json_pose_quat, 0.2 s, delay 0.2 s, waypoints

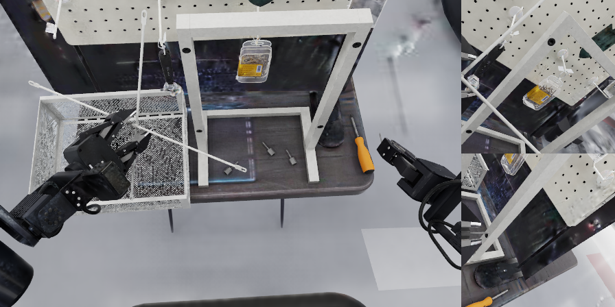R 424 -298 275, 83 31 -46, 0 -83 -55, 13. L 456 147 340, 80 -54 -26, -55 -47 -69, 34. Camera 137 0 925, 41 -1 -91, -3 -100 0
{"right": {"position": [0.424, -0.298, 0.275], "rotation": [0.256, -0.844, 0.135, -0.451], "gripper": 0.013}, "left": {"position": [0.456, 0.147, 0.340], "rotation": [0.061, -0.611, 0.509, -0.603], "gripper": 0.034}}

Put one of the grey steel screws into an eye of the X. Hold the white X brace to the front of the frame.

{"right": {"position": [0.429, -0.291, 0.323], "rotation": [0.255, -0.842, 0.128, -0.458], "gripper": 0.000}, "left": {"position": [0.459, 0.084, 0.351], "rotation": [0.128, -0.540, 0.529, -0.641], "gripper": 0.000}}
